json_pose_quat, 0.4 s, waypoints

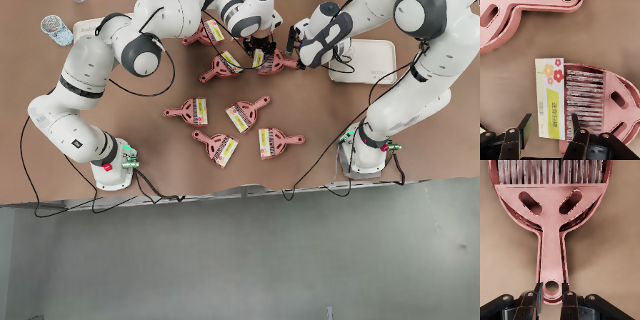R 360 -297 16, 2 10 -99, 97 -25 0, 24. L 404 -118 42, -1 -3 -100, -27 -96 3, 51. Camera -315 8 1161, 22 -1 -98, -7 -100 -1
{"right": {"position": [0.360, -0.297, 0.016], "rotation": [0.031, -0.789, -0.613, -0.039], "gripper": 0.024}, "left": {"position": [0.404, -0.118, 0.042], "rotation": [0.016, 0.991, -0.136, -0.005], "gripper": 0.051}}

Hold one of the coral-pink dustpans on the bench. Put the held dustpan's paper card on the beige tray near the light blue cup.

{"right": {"position": [0.351, -0.318, 0.018], "rotation": [0.031, -0.794, -0.605, -0.042], "gripper": 0.000}, "left": {"position": [0.412, -0.116, 0.040], "rotation": [0.002, 0.992, -0.128, 0.005]}}
